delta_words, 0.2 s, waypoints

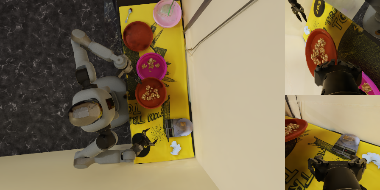R 95 1863 -361, 67 59 45, 58 -3 -82, 102. L -14 1858 36, 49 71 -51, -55 70 46, 9. Camera 1994, 0 100 -3, 100 0 0

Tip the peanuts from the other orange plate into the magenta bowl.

L left 42 up 5 away 47 tipnear 2 tipleft 2 close 9
